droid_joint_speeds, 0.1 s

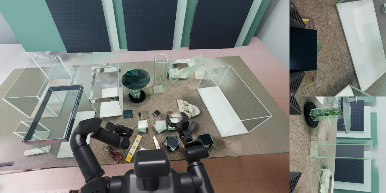R joints 6 -7 -11 -159 -19 72 4, 482 -220 253, 95 18 -24, 18 -98 -1, 108. L joints -118 31 -140 -141 166 -89 84, 395 285 130, 21 55 -81, 94 -35 1, 89. Camera -62 15 1178, 62 -2 -79, -6 -100 -3

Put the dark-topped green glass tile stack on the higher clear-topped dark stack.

[0.00, 0.00, 0.00, 0.00, 0.00, 0.00, 0.00, 0.00, 0.12, -0.02, -0.01, 0.03, -0.21, -0.04, 0.11, 0.55]
